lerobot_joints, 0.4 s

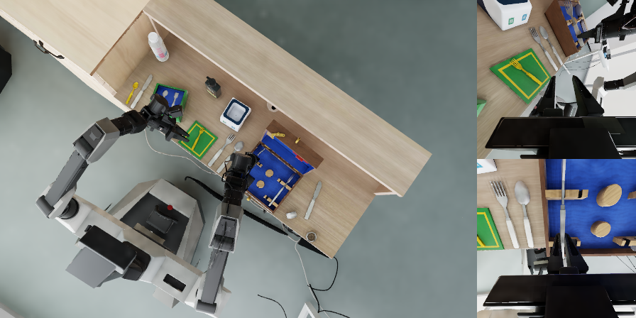R joints 19 136 -99 28 -12 23, 466 -204 90, 32 -5 -94, -14 -99 1, 7. L joints -16 144 -100 6 -52 -1, 465 59 134, 11 -87 -47, -57 -45 69, 29. Camera 355 -239 1499, 10 6 -99, 51 -86 0
{"right_j1.pos": 19.0, "right_j2.pos": 136.0, "right_j3.pos": -99.0, "right_j4.pos": 28.4, "right_j5.pos": -11.6, "right_j6.pos": 23.5, "right_grip.pos": 6, "left_j1.pos": -16.2, "left_j2.pos": 144.0, "left_j3.pos": -100.4, "left_j4.pos": 5.5, "left_j5.pos": -51.6, "left_j6.pos": -1.2, "left_grip.pos": 28}

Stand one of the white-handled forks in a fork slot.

{"right_j1.pos": 18.8, "right_j2.pos": 137.1, "right_j3.pos": -98.5, "right_j4.pos": 27.2, "right_j5.pos": -11.5, "right_j6.pos": 23.5, "right_grip.pos": 0, "left_j1.pos": -27.6, "left_j2.pos": 136.7, "left_j3.pos": -83.6, "left_j4.pos": -9.9, "left_j5.pos": -10.8, "left_j6.pos": -11.7, "left_grip.pos": 29}
